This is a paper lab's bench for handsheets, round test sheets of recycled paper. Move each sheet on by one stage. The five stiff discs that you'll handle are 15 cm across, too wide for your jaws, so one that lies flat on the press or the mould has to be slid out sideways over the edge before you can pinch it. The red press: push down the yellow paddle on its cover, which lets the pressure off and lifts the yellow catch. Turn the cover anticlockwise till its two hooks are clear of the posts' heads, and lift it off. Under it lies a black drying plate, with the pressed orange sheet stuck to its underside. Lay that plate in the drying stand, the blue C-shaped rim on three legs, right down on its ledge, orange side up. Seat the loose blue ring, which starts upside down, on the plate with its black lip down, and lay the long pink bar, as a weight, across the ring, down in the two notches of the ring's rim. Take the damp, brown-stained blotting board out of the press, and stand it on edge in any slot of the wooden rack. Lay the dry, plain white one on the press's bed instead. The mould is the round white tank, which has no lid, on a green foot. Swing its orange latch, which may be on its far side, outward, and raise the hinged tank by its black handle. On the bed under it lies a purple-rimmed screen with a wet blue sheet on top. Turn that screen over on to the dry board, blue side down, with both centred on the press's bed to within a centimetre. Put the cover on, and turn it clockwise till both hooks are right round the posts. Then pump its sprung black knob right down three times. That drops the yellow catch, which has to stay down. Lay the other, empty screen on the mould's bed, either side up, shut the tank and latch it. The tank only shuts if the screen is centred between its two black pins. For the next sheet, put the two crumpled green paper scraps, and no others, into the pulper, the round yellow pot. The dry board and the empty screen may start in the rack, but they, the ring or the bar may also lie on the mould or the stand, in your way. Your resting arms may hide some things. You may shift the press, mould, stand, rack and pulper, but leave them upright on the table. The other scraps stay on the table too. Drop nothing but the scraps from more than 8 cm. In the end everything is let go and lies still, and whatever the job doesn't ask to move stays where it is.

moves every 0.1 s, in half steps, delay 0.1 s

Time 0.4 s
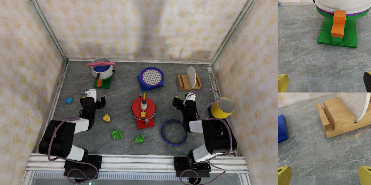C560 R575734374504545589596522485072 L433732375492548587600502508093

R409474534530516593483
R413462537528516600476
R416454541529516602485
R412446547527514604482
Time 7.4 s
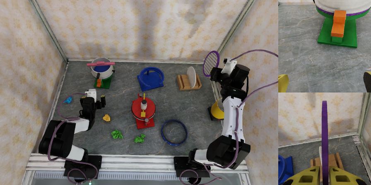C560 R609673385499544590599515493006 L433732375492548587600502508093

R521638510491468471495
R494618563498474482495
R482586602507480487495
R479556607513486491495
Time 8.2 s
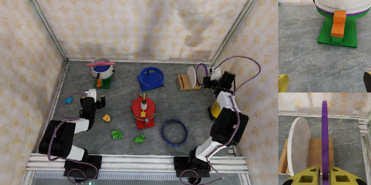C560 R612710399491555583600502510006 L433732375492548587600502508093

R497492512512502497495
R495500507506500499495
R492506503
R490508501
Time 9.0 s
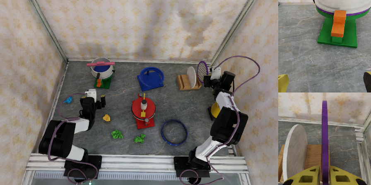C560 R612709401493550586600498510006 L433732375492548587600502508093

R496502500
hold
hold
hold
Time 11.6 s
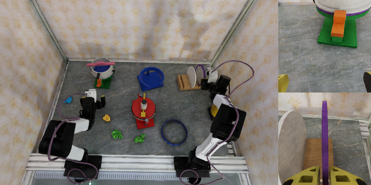C560 R611719401492551586600500509006 L433732375492548587600502508093

R502516502
R502502504
hold
hold
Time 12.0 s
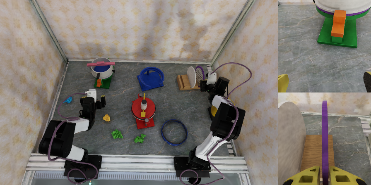C560 R611722401492550586600500509006 L433732375492548587600502508093

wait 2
R502498500500500500519 L525492489496514502489
R502498500500500500519 L552484479492528505489
R505492485500500500514 L588470459487550509476
R507488469 L621454445485568510482
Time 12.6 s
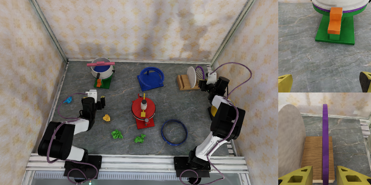C560 R611722401492549587600499509023 L436732374496550586600503502078

R506466445 L636454438481580512473
R507436427 L642458435479584514481
R495392412500512500500 L642462431477586514472
R474374406496522500500 L643464423477588514481
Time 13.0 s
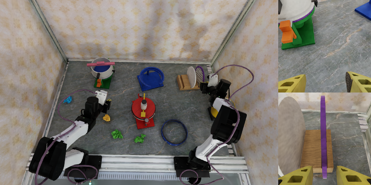C560 R613719395494550586600499507023 L456723366525556579594507466043

R459384398490536503500 L640460419481588510473
R457404394485550508500 L638456417485588508482
R465442399481550510500 L638454415486588505485
R482468407479550510500 L636456418486588503493
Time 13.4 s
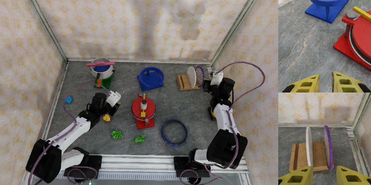C560 R606695384506545589600497494023 L478717357551563558571507430009

R503502429479540510500 L636462416484588504493
R511516449481528508500 L634464414486586501500
R514516464486518505500 L622478417488578499500
R509508473490512503500 L613494424487570495500
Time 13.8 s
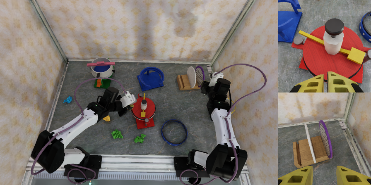C560 R604692377518550585598500479023 L500710347569566530537504407000

R506502477494508501500 L575518444490548497500
R504500477494506501500 L547532465492530497500
R500496480 L522518480498516496500
R499496486 L515504488500512496500
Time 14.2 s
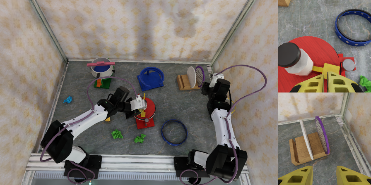C560 R605693375521553582597500476023 L511714341573567511517499401000

R499498494 L511500489500510496500
L511500487500510496500
L511500487500508496500
L511502487498508496500
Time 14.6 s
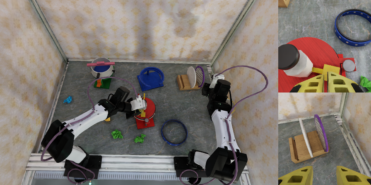C560 R605693374522553582597499475023 L511714341574567511515499401000

L509502489498508496500
L503504494
L502502496
hold
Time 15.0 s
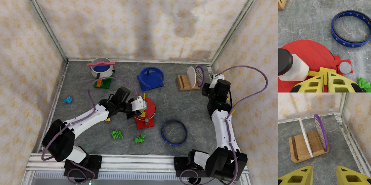C560 R605693374522554582597499475023 L513714339575566508512498401000

hold
hold
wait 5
L498514500
L500526498
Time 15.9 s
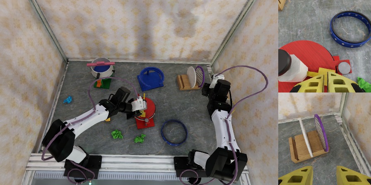C560 R605693374522554582597499475023 L513714339575565507511498401000

L500532498
L502532502
L494542499497498506500
L485556493491496513500
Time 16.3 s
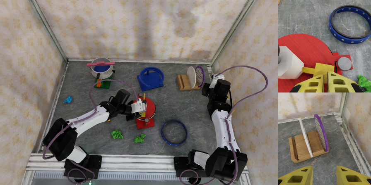C560 R605693374522554582597499475023 L512719338575566506511497401000

L474570487486494522500
L464584480483492528500
L464582480483492528500
L462582480483492528500
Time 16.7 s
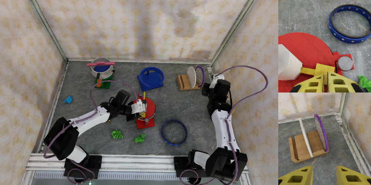C560 R605693374522554582597499475023 L513721338576565506511497401000

L462580480481492528500
L462580480481492530500
L479544490490494519500
L494508503497496508500
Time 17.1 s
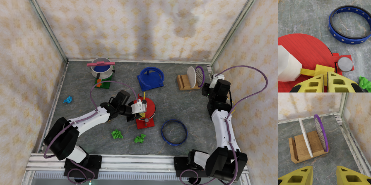C560 R605693374522553582597499475023 L513721338576564506510497401000

L496488504499496506500
L499468506500496504500
L499458506
L501450508
L499456508
L498464504
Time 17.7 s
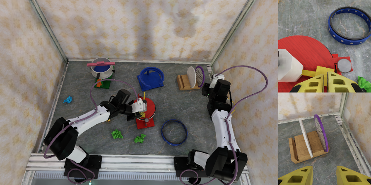C560 R605693374522553582597499475023 L513719338576565505510496401000

L496472504
L496470504
L499468506506496499500
L499468508506496499500
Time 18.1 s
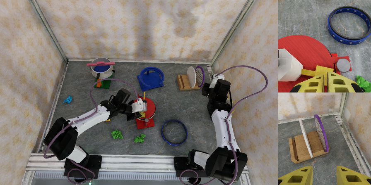C560 R605693374522553582597499475023 L513718338575566504510495401000

L499470508506496499500
L501478506
L498492502
hold
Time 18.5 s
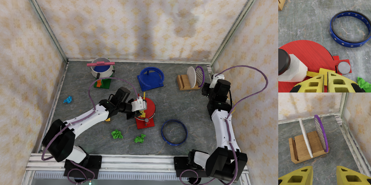C560 R605693374522553582597499475023 L513714339575565507511498401000

L500504500
hold
hold
hold
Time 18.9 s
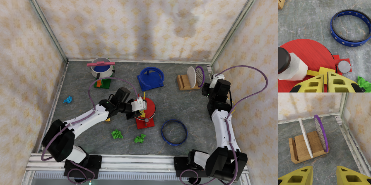C560 R605693374522553582597499475023 L513714339575566508512498401000

L488500499500498500514
L474498499500498500511
L456494499500496500527
L443496496498496500519
L444506504496496500530
